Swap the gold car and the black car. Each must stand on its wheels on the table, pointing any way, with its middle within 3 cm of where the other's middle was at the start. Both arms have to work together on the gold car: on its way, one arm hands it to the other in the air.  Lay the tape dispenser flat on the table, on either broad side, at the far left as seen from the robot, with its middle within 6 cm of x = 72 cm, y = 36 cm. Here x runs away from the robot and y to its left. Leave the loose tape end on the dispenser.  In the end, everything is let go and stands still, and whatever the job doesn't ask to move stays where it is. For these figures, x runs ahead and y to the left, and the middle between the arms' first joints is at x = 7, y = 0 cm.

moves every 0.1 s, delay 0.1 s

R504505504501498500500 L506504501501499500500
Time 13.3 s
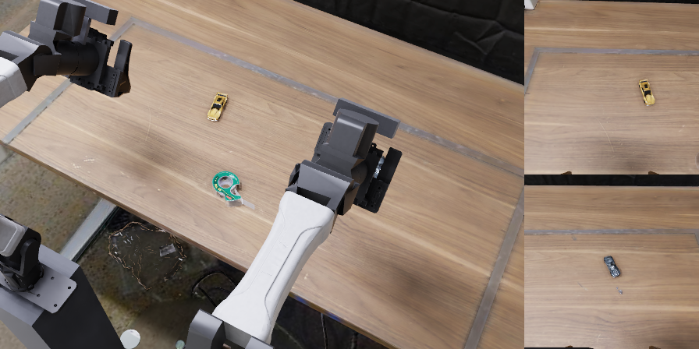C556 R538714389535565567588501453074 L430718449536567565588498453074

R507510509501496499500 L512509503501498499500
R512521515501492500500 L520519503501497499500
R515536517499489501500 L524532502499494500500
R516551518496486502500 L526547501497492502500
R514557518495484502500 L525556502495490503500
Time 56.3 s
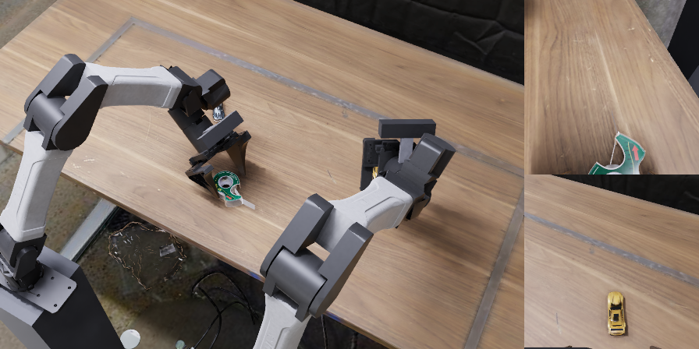C556 R561746418499552586600501501075 L484769422558560445430502428074

R489495489501497499500 L498501499
R489497491500497499500
R490495493501497499500
R491495493501497499500
R491495493501497499500
R491495493501497499500
R491495493501497499500
R491495493500497499500
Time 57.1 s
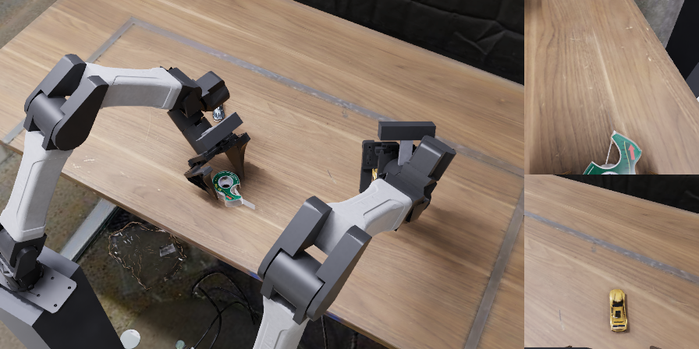C556 R560746417498552586600501502075 L483769422557560445430501428074

R493495494
R494496495
R494496496
R494496496
R494496496
R495496496
R495496496
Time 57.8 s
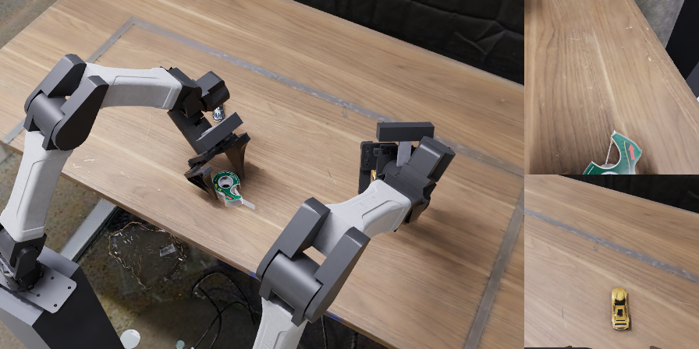C556 R559746416497552586600501503075 L483769422557560445430501428074

R495497496
R495499496
R495499496
R495500496
R495500496
R495499496
R495499496
R495499496
R495500496
R495500496 L500499500500500500460
R496500497 L500499500500500500460
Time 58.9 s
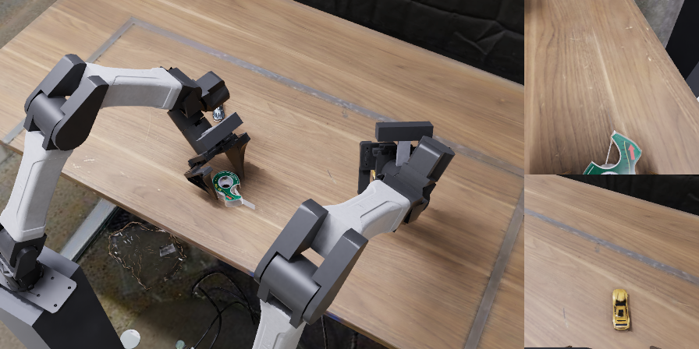C556 R559745416497551586600500503075 L483769422557560445430501428058

R497500498 L501499500500500500460
R497500498 L501499500500500500460
R498500498 L501499501500500500460
R498500498 L501499501500500500460
R498500498 L500492501
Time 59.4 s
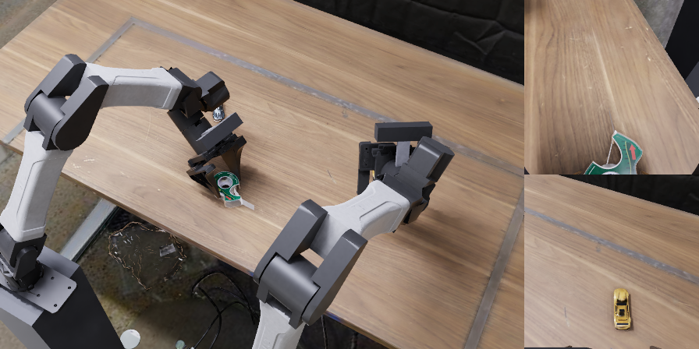C556 R558745416497551586600500504075 L483769422557560445430501428053

R498500499 L500485501
R498500499 L501470502
L503455505503499497490
L500443517505493495490
L496434527507487494490
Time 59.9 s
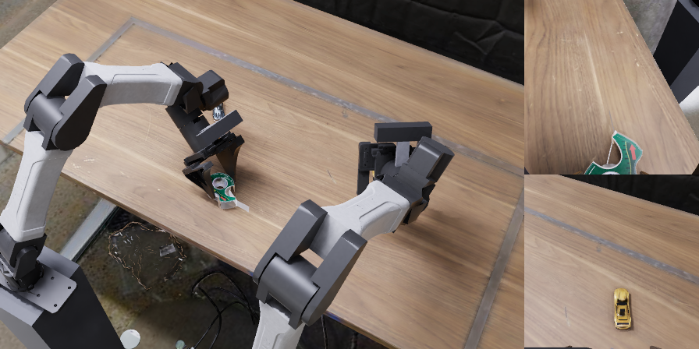C556 R558745416496551586600500504075 L481764420554560442430493428053

L491442539507480494490
L486457545505475496490
L483474544502473498490
L477487537498472501490
L474493533496472503490
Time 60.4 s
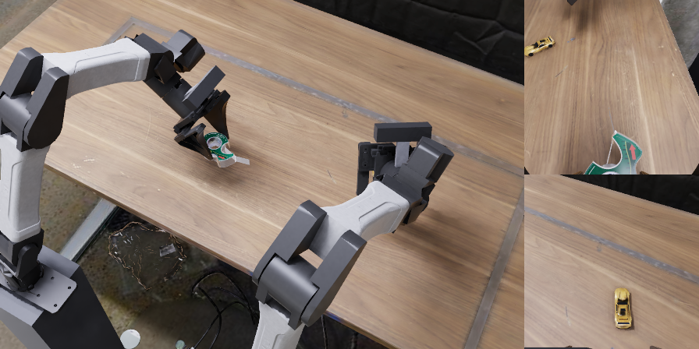C556 R558745415496552586600500504075 L477751437572559464453504412053

L474492534496472503490
L475489535497471501490
L476487536497471501490
L475487534497471501490
L475488535497471501490
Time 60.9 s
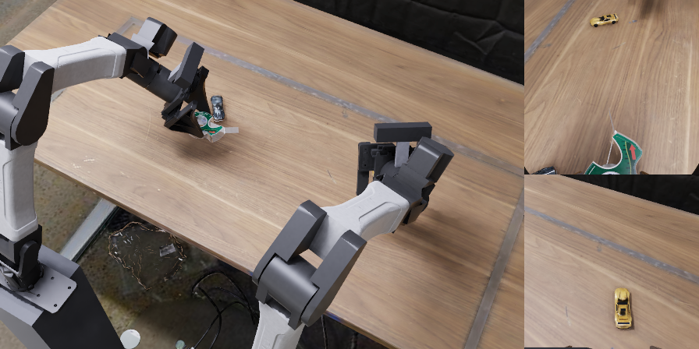C556 R558745415496552586600500504075 L470752453580560490485502401053

L474489535497471500490
L474489536497470500490
L474489536497470500490
L475488536498470500490
L475489537498470499490
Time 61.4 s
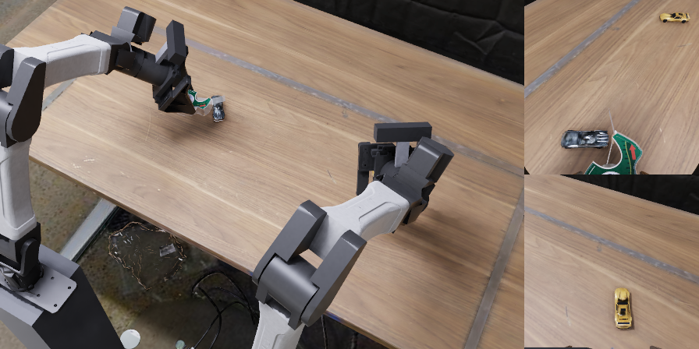C556 R558745415496552586600500504075 L462751469578560516520501402053

L474490538498470499490
L473492539498470499490
L474493540498469499490
L475494543499469499490
L476494546499469499490
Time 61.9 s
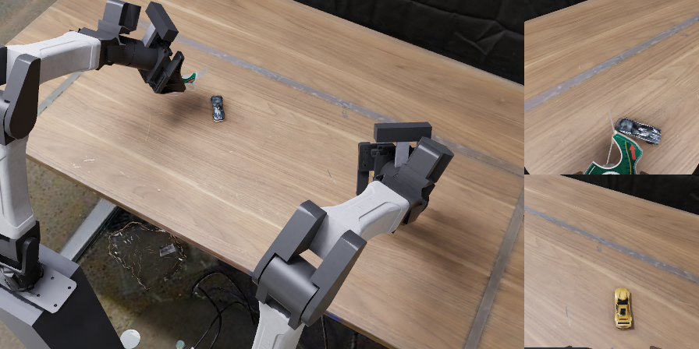C556 R558745415496552586600500504075 L454751483568561541552500414053

L476491549500469499490
L475488550501469498490
L475486551502469498490
L475487550502469497490
L476492550502470498490
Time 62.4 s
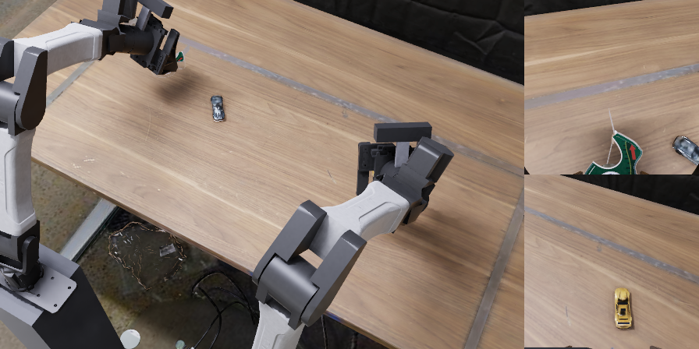C556 R558745415496552586600500504075 L446751500550562560577499437053

L477497549502470498490
L481498537502477498490
L484505533501481498490
L488509533502484498490
L491505527502487498490
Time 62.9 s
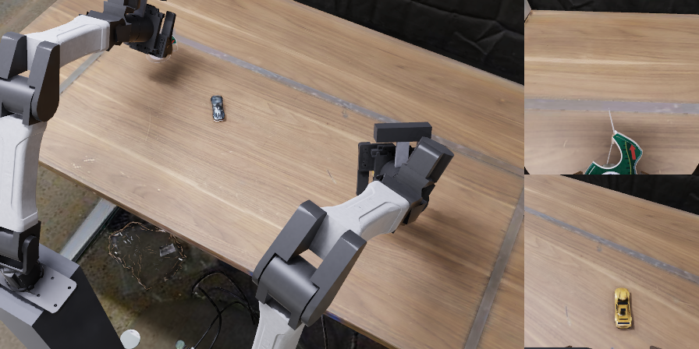C556 R558745415496552586600500504075 L441757515532563571591500459053

L494507522502490498490
L497505522504493498490
L498499521504495497490
L499501518504496498490
L499500517504496498490
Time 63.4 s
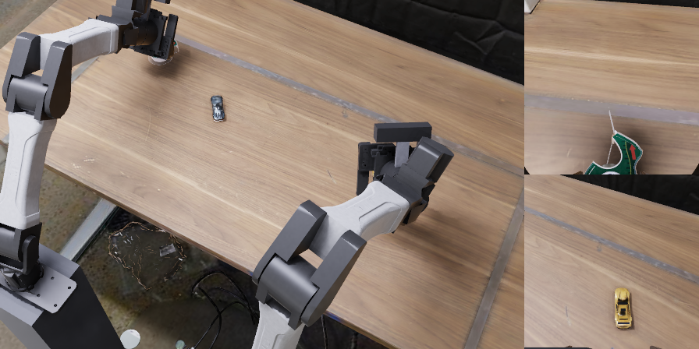C556 R558745415496552586600500504075 L441764519529564572593500463053

L499500517504496498490
L499498516503496497490
L499496515503497497490
L499495515504497497490
L499495514504497497490
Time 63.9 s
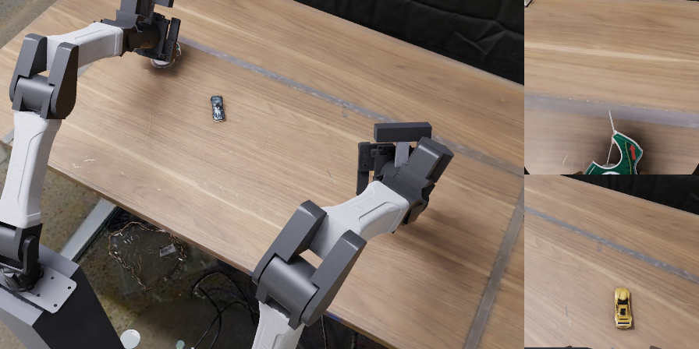C556 R558745415496552586600500504075 L442768521528564572593500464053

L499496514504497498490
L499496513503497498490
L498494512503497498490
L497494510503497498490
L497495509503497498490
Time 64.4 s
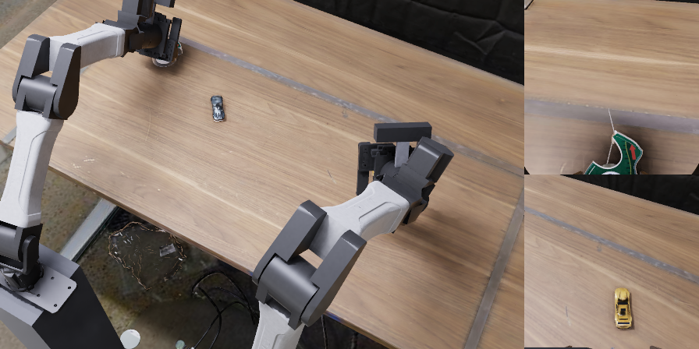C556 R558745415496552586600500504075 L442769523528563572593500464053

L497495509502497498490
L497495509502497498490
L497495509502497498490
L497494508502497498490
L497495508502497498490
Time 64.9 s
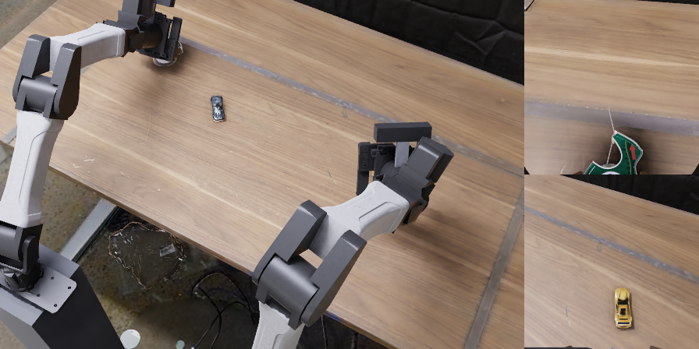C556 R558745415496552586600500504075 L442769523528562573593500464053

L497495507502497498490
L497495507502497498490
L497495507502497498490
L497495507502497498490
L496495507502497498490
L496495507502497499490
L497495506
L498495505
L499495504
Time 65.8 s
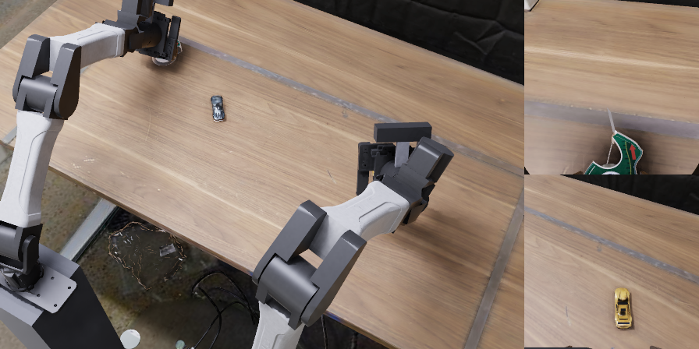C556 R558745415496552586600500504075 L442769524527562574594500465053

L499495504
L499495504
L499495504
L500495504
L500496503
L500497502
L499498501
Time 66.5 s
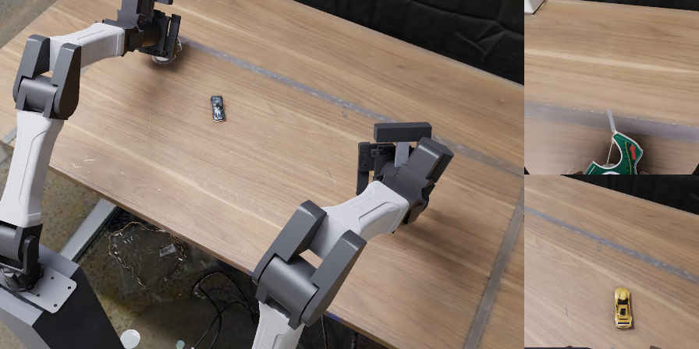C556 R558745415496552586600500504075 L442768525527561574594500466053

L500498501
L500498501500500499522
L500498501500500499522
L500498501500500499520
hold
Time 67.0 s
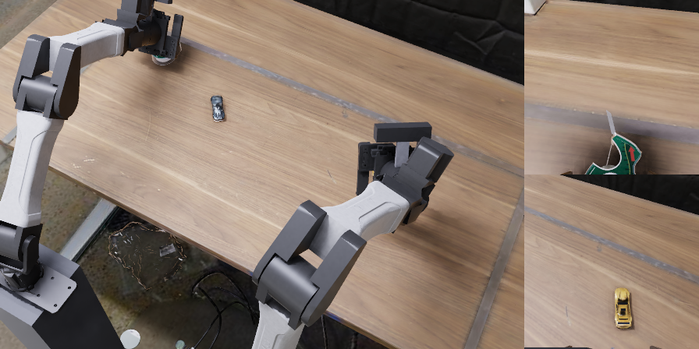C556 R558745415496552586600500504075 L441767525527561575594500467074

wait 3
L500493498
L499486496
L497470493
L497452492
L494432483504501499500
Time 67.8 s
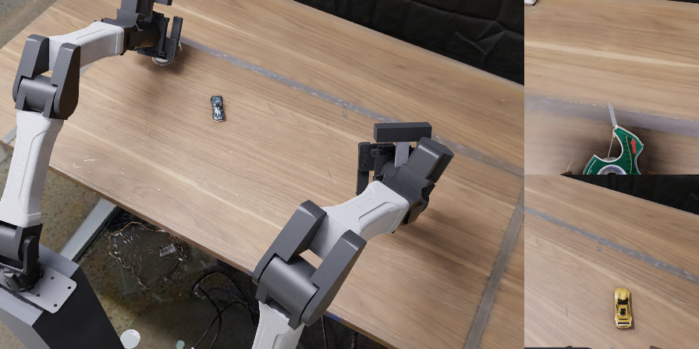C556 R558745415496552586600500504075 L440770521525567570594499467073

L497428490508501498500
L494421481509501497500
L491447472504501499500
L489473466
L490489469
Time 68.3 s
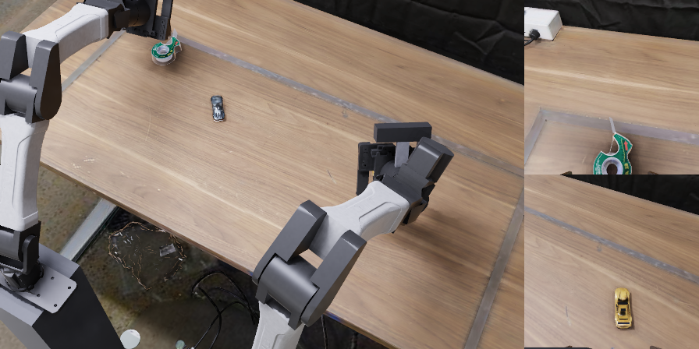C556 R558745415496552586600500504075 L438745517527559576594499467073

L491496472
L492493476
L494488482
L495484485
L495484484
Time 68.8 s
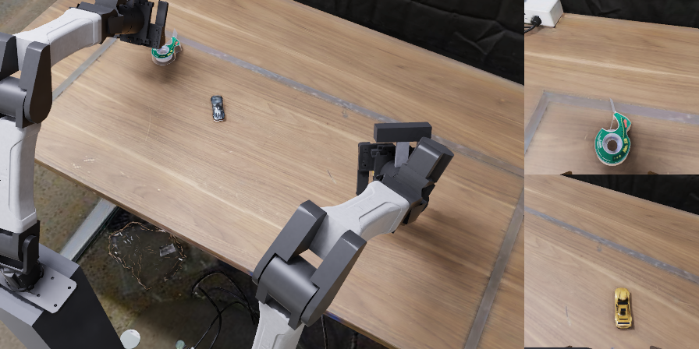C556 R558745415496552586600500504075 L436747511526562574594499467073

L495486483
L495487483
L495487483
L496488485
L497488488
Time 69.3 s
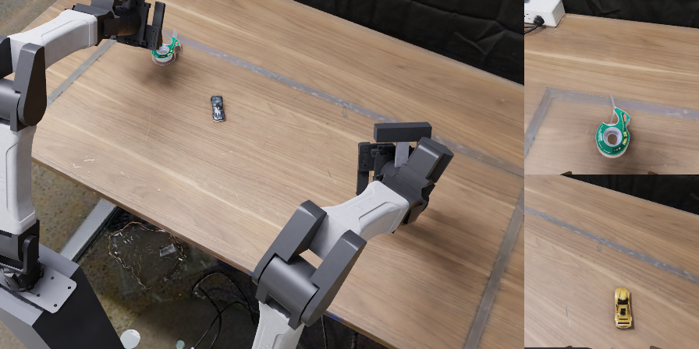C556 R558745415496552586600500504075 L435745508526562574594499467073

L498489490
L498490490
L498490490
L498491490
L498491493
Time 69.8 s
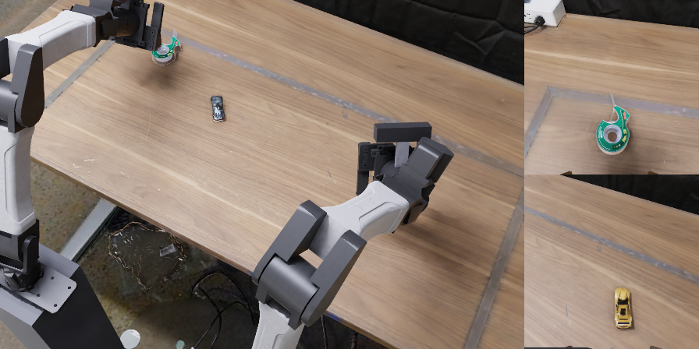C556 R558745415496552586600500504075 L435744507526562574594499467073

L499494496
L500498496
L500500497
L500499497
L500500497
L500499497
L500499497
L500499497
L500499497
L500499497
L500499497
L500499498
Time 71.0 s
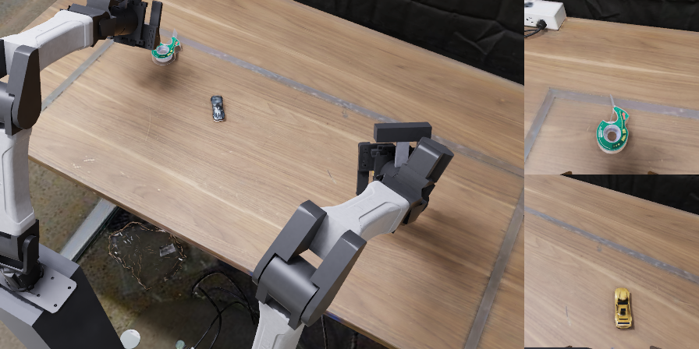C556 R558745415496552586600500504075 L435743506527561575594499467073

hold
hold
hold
hold
hold
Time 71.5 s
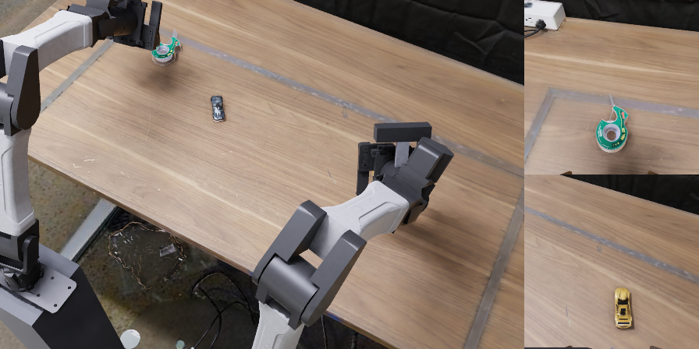C556 R558745415496552586600500504075 L435743506527561575594499467073

hold
hold
hold
hold
hold
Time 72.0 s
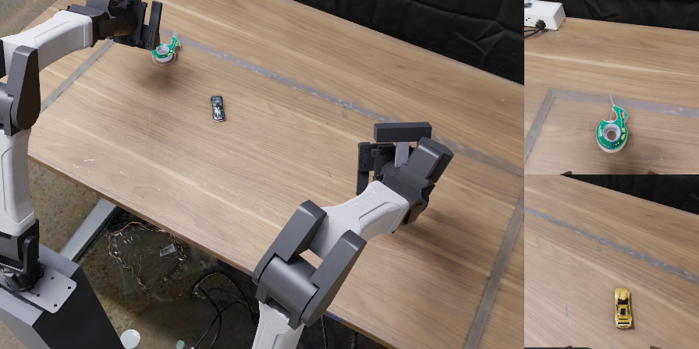C556 R558745415496552586600500504075 L435743506527561575594499466073

hold
hold
hold
hold
hold
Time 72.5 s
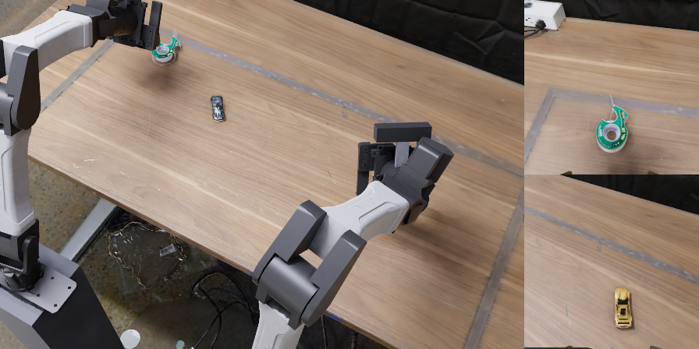C556 R558745415496552586600500504075 L435743506527561575594499466073

done
